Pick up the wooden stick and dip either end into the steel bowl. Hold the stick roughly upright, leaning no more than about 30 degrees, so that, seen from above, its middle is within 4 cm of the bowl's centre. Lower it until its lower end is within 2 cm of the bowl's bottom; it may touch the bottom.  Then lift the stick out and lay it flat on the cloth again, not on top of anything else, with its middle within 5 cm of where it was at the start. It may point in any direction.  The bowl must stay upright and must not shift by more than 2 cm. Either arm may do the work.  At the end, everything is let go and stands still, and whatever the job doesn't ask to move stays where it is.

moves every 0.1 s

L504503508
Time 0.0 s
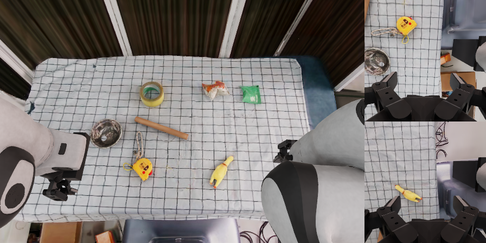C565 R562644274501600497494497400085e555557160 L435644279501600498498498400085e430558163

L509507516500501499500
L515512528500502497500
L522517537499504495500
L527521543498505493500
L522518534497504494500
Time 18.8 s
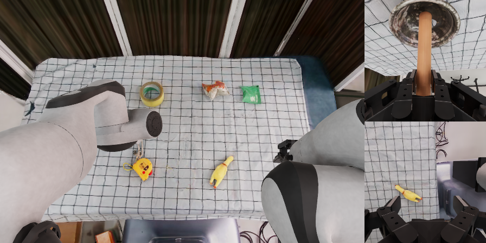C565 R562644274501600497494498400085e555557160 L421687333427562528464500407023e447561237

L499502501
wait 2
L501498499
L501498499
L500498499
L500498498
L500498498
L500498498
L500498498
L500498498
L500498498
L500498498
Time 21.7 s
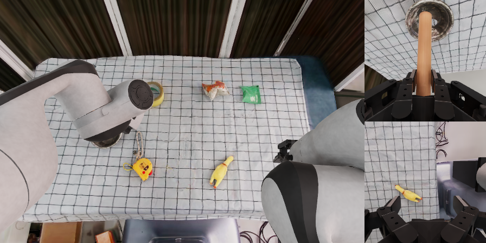C565 R562644274501600497494498400085e555557160 L428668334442578523465501406023e439555225

L536514514490501474490
L537521516490501475490
L540526517490501475490
L541528519490501475490
L543531521490501475490
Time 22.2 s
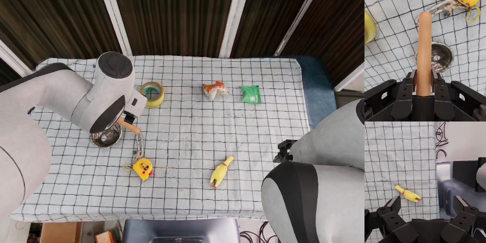C565 R562644274501600497494498400085e555557160 L443673334472595511465501406023e439555227

L544532521490501475490
L545533521490500475490
L545533520491500475490
L534527519493500482490
L534527517493501483490
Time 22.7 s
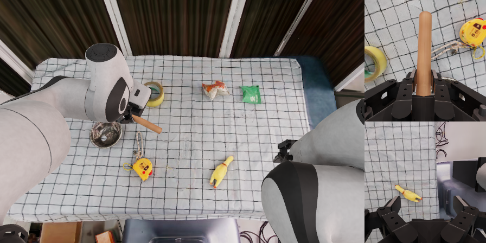C565 R562644274501600497494498400085e555557160 L457682337502600500466501406023e441560236

L537528515492501481490
L535525512493501483490
L535530512493501483490
L536535511492500482490
L537538511492500481490
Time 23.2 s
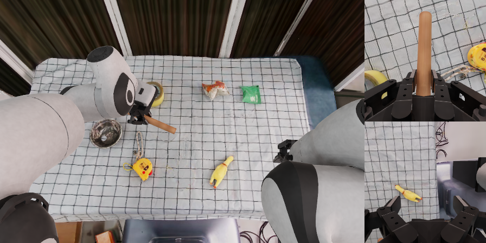C565 R562644274501600497494498400085e555557160 L469690338523597493466501406023e441565245

L532544511493500483490
L526547512494501486490
L521546511495501488490
L519541511496500490490
L515531511497500491490
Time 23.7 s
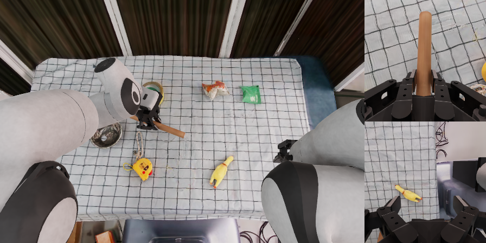C565 R562644274501600497494498400085e555557160 L476704338535593486465499406023e441573254

L512526512499499494490
L509522511500499495490
L507520511500499496490
L506520510501499496490
L506520511501499496490
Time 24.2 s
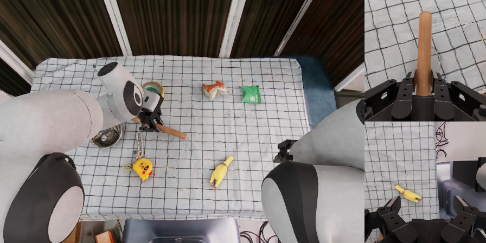C565 R562644274501600497494498400085e555557160 L478709339537592485465498406023e441577258

L506520511501499497490
L506520511501499497490
L506520511501499497490
L506517510501499497490
L506514510501499497490
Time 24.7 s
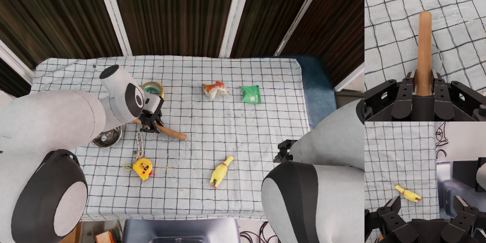C565 R562644274501600497494498400085e555557160 L478712339537592484465498406023e441578260

L505512510501499497490
L505510510501499497490
L505510510501499497490
L505510510501499497490
L504510508501500497490
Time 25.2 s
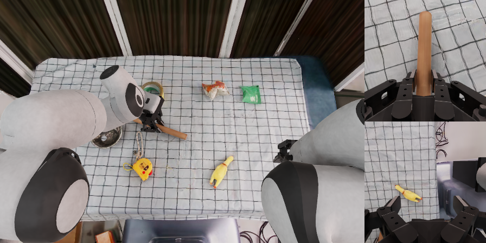C565 R562644274501600497494498400085e555557160 L478713340538591485465499406023e441580261

L503508506
L502504503
L501501502
hold
hold
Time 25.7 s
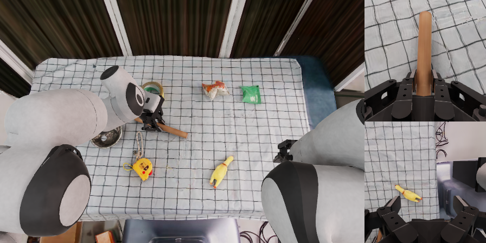C565 R562644274501600497494498400085e555557160 L479715342540591486465500406023e441581262

L500501498
L500501498500500500540
L500501498500500500540
L500501498500500500540
L500500498500500500530
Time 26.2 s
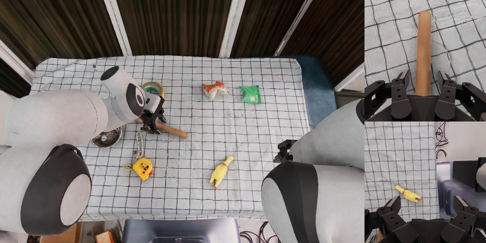C565 R562644274501600497494498400085e555557160 L479715341540590485465500406054e441582262

L500498499500500501517
L499497500
L499497500
L499497500
L499497499
L499497499
L499497499
L499497499
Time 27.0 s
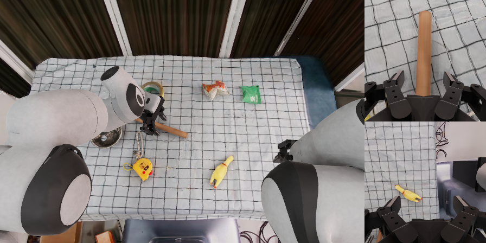C565 R562644274501600497494498400085e555557160 L479715342540590486465501406064e441582262

L499498499
L498492499
L496486499
L492469500
L488454499
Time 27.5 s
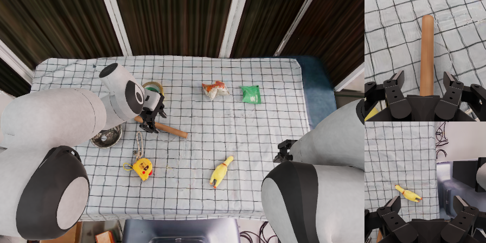C565 R562644274501600497494498400085e555557160 L479710343541591487465502406064e440579260

L484441498498499501511
L481434497498500501511
L482444495498500502520
L484456493497500502510
L488477491497500502509
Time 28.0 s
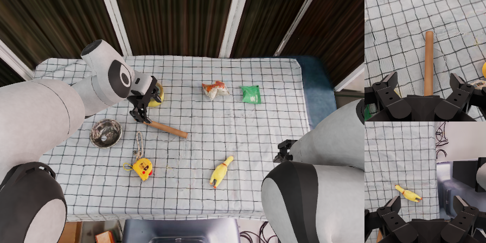C565 R562644274501600497494498400085e555557160 L475688346542590489465504406085e438571252

L491493491496500502500
L492503491496500502500
L493506492496500503500
L493506493497500503500
L493504494497500502500
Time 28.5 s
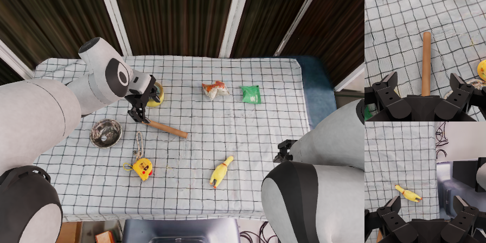C565 R562644274501600497494498400085e555557160 L474687344541591487465502406085e438569251

L495503496
L496502498
L498501499
hold
L502501501
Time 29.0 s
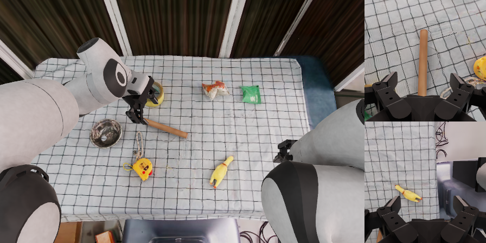C565 R562644274501600497494498400085e555557160 L473688343540591486465500406085e437569251

L503500501
L502500501
hold
hold
hold
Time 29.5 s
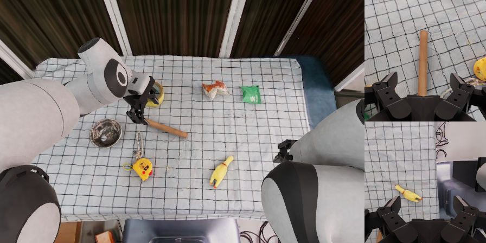C565 R562644274501600497494498400085e555557160 L473688343540591485465500406085e437569251

hold
hold
hold
hold
hold
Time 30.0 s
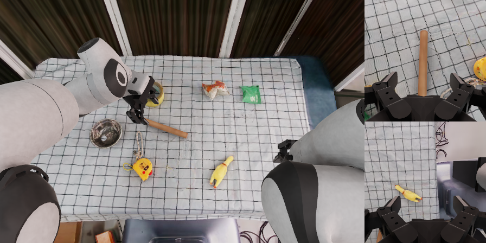C565 R562644274501600497494498400085e555557160 L473688343540590486465500406085e437569251

hold
hold
hold
hold
hold
